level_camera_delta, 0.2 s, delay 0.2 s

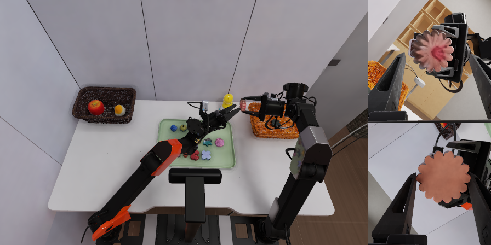R 257 641 527, -89 29 36, 3 83 -56, 52. L 221 652 519, 81 -47 35, -5 -66 -75, 69. Camera 900, 1 83 56, 100 -2 0

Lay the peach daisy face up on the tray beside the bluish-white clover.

R500500500500500500458 L513498505499500502501
